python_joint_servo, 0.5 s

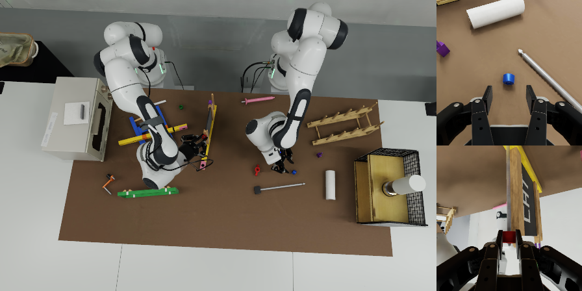R joints -1 38 22 -79 36 77 55, 488 -41 188, -69 53 -50, -61 -79 0, 21. L joints 8 15 -27 -128 68 127 -126, 579 371 49, 34 62 -71, 87 -48 0, 51. Camera 875 42 1449, -27 -1 -96, -4 100 0
right.servo_j([-0.020, 0.657, 0.376, -1.371, 0.635, 1.350, 0.952])
right.gripper.move(0.021)
left.servo_j([0.135, 0.255, -0.466, -2.226, 1.190, 2.209, -2.200])
left.gripper.move(0.051)

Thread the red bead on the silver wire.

right.servo_j([-0.019, 0.664, 0.377, -1.362, 0.637, 1.343, 0.960])
right.gripper.move(0.031)
